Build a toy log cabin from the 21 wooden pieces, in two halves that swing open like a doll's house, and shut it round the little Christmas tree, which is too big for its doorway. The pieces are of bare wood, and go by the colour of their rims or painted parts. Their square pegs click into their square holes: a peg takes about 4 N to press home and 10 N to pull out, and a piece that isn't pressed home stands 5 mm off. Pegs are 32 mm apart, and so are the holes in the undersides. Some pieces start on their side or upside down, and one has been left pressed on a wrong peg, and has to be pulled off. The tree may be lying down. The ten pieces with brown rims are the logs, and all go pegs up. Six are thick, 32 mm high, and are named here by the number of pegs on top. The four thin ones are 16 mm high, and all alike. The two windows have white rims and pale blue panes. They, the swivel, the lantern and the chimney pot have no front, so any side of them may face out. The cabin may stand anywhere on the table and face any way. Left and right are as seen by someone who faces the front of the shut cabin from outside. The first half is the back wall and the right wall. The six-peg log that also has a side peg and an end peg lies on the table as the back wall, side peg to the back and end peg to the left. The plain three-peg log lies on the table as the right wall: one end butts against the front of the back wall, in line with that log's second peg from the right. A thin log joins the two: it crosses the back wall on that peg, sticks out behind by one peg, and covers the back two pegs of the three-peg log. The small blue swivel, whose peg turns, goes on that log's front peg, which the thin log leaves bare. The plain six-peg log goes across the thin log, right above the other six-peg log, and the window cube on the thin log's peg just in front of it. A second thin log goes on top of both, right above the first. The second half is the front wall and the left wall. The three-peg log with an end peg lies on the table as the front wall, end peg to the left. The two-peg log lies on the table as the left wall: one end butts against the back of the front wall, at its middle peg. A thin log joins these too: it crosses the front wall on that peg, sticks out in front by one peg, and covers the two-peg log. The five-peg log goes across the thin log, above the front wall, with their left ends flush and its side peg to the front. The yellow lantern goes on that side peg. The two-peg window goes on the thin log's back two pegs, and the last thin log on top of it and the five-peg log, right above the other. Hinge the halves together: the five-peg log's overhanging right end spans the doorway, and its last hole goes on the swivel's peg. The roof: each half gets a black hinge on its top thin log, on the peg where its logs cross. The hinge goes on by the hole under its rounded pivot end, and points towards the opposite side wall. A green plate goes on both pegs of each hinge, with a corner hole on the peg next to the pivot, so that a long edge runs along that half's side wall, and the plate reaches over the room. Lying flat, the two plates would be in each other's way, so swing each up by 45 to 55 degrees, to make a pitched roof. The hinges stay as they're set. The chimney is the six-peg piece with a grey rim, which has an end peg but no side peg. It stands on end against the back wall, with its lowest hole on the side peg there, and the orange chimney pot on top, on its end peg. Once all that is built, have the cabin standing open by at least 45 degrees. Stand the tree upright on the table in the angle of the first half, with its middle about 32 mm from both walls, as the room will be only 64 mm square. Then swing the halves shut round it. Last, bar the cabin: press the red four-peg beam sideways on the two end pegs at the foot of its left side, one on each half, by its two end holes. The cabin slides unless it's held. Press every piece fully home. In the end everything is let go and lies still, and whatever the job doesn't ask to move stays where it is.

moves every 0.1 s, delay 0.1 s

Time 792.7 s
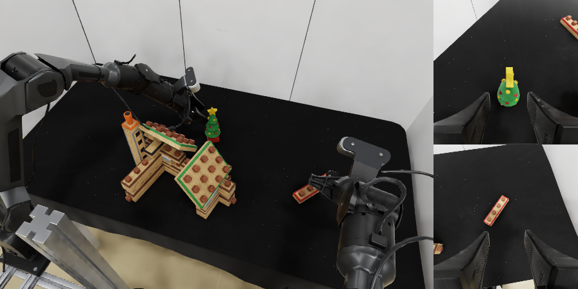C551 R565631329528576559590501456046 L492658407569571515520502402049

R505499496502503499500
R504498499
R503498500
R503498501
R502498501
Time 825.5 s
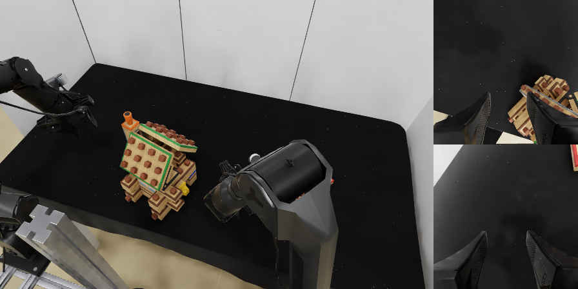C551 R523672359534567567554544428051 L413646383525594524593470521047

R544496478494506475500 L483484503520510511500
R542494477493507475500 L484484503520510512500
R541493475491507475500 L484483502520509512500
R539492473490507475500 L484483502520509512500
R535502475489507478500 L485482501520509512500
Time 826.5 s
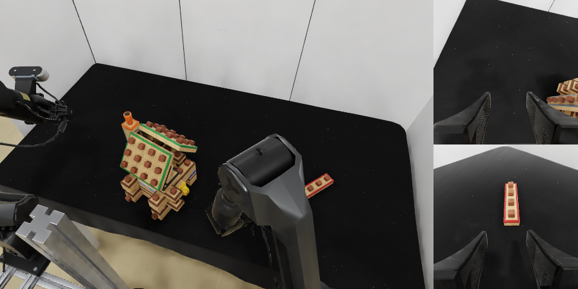C551 R546673348572550548554503416051 L403634382510580559599495489047

R512507504 L497493502508503503500
R510507504499501499500 L498494502507502503500
R509507504 L498494502506501502500
R509507503 L498493502506501502500
R509507503 L498494501506502502500
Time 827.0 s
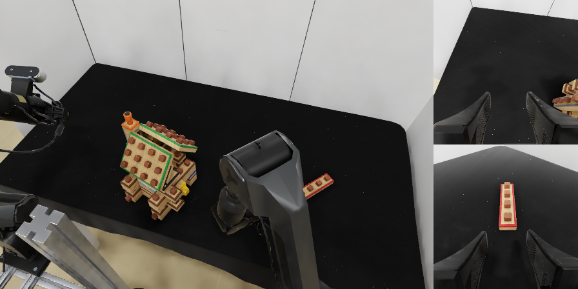C551 R549675349573549547554501416051 L402633382509577563599500486047

R507505502 L498495502505501502500
R505503501 L499496502504501501500
R503502500 L500497502503500500500
R502502500 L500497502
R502502499 L500497502
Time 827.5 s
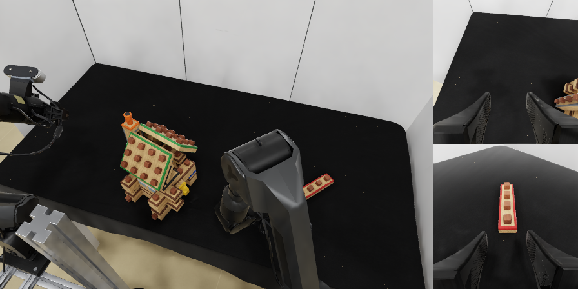C551 R550676350573549548554501416051 L401632382509576565599502484047

R502502499 L500497502
R502502499 L499498502
R501502499
R501502499
hold
hold
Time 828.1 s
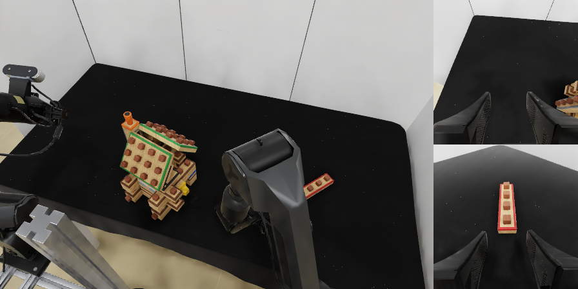C551 R551676350573549547554501416051 L401632382509575566599503484047

hold
hold
R506504503
R512507507
R514508509500501499500
R510506508
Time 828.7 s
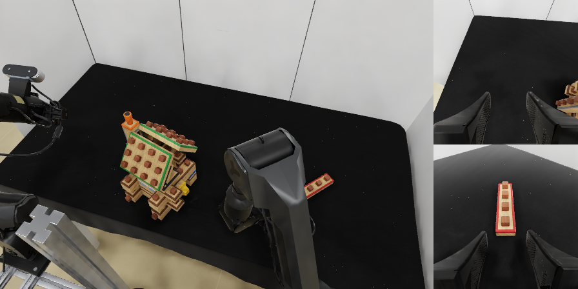C551 R554679351574550546553500415051 L401632382509575566599503484047

R507505508
R506504508
R505503508
R505503508
R504502507
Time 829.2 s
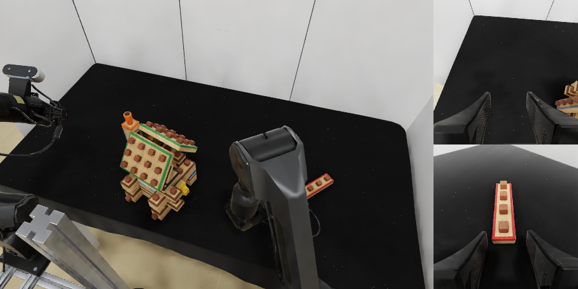C551 R557681353574550546553500415051 L401632382509575566599503484047

R504502507
R504501507
R502500506
R500499504
R499499503501500501460
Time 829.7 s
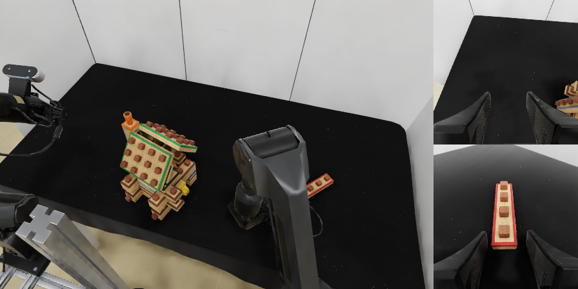C551 R558682354574550546553500415051 L401632382509575566599503484047

R499499503501500501460
R499499503501500500463
R499499503501500500470
R499499502501500500470
R500499501500500500470
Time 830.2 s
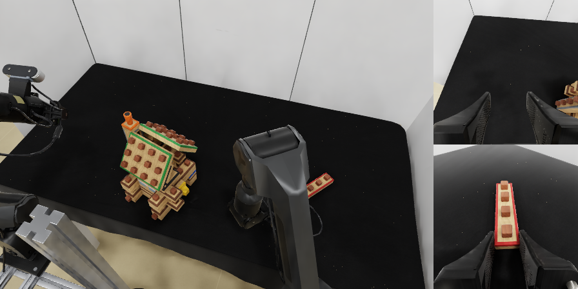C551 R558682354574550546553500415031 L401632382509575566599503484047

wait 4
R500488501
R500478501
R499468505498496497490
R498464507496491495490
R495470511492486491490
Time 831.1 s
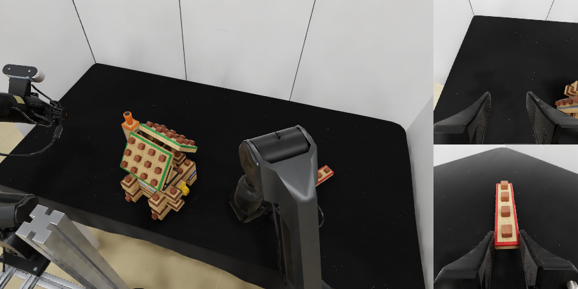C551 R557673358572548549556500417031 L401632382509575566599503484047

R494478513490483489490
R492486515489481487490
R491488516490480487490
R490490517491480487490 L510496508499503499500
R489490517492480486490 L519492515498507499500
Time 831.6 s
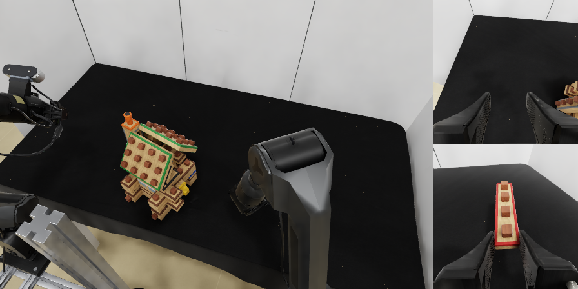C551 R553667365565544562575479437031 L402631383510575566598502483047

R489492515493482487490 L529487522498510498500
R490493513494484488490 L535487525497512498500
R492494511494486489490 L538489525496513498500
R495495506496491492490 L527493517497509499500
R495495506497491492490 L528496514496509500500
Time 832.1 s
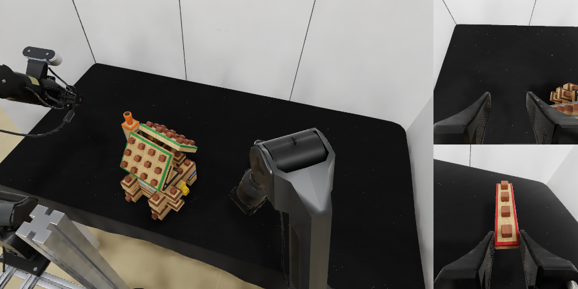C551 R549666370557542570582465454031 L413627392520576562595499470047

R493495507497490492490 L533498515495510500500
R492494509496488490490 L540497518495512499500
R494495506497491492490 L529499512496509500500
R494495506497491492490 L531501510496509500500
R492495507497490491490 L536502510495510500500
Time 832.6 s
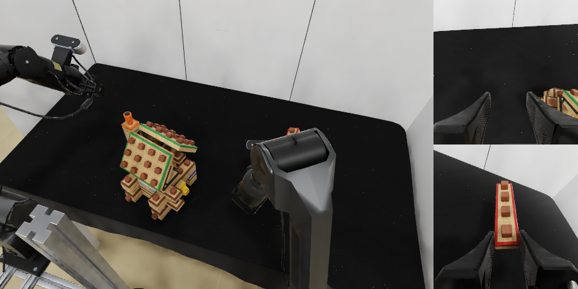C551 R546665373552540576583455467031 L425626398528578556591497459047

R491494509497489490490 L543502512495512500500
R493495507498491492490 L532502508496509500500
R493495507498491492490 L533503506496509500506
R491494508498490491490 L537505505495510500506
R490494509498489489490 L544506506495511500500
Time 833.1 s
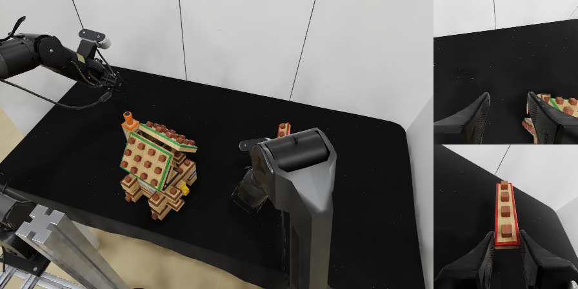C551 R542664376545538581582446480031 L439627403535580549585495448052

R492495506499492492490 L533505503496508500500
R492495507499492492490 L534506501496508501500
R491494508499491491490 L538508500496510501500
R489494509499489489490 L545509500496511501500
R491494507500491491490 L533508498496508501500
